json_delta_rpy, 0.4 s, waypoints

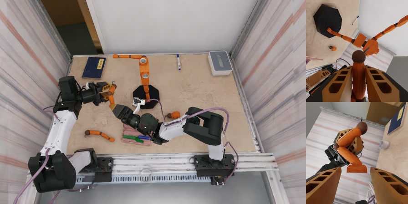R 207 170 229, 56 82 13, 29 -4 -96, 62. L 288 189 261, 49 -83 -26, 54 6 84, 24. Camera -171 4 939, 50 -1 -87, -2 -100 0

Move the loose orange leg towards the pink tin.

{"right": {"position": {"x": 7.4, "y": 7.3, "z": 0.0}, "rotation": {"roll": -1.5, "pitch": -0.6, "yaw": 0.5}, "grip": 0.65}, "left": {"position": {"x": 0.1, "y": 0.0, "z": -0.1}, "rotation": {"roll": 0.1, "pitch": 0.0, "yaw": 0.1}, "grip": 0.00}}
